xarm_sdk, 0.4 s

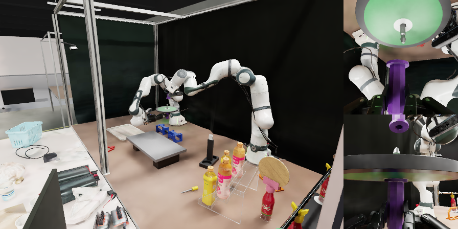R 343 -185 255, -67 69 27, 71 70 0, 28. L 332 -165 463, -22 -82 -53, 97 -25 -1, 27. Camera 1284 1222 755, -56 -78 -28, -82 58 0
right.set_servo_cartesian([342.9, -185.2, 254.8, -0.5, -74.3, -45.1])
right.set_gripper_position(270)
left.set_servo_cartesian([331.9, -164.7, 463.5, -179.4, 58.2, 76.0])
left.set_gripper_position(258)

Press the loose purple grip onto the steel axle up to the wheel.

right.set_servo_cartesian([346.3, -186.6, 254.4, -1.0, -74.1, -44.3])
right.set_gripper_position(0)
left.set_servo_cartesian([340.4, -177.7, 440.5, -178.8, 59.3, 76.7])
left.set_gripper_position(0)
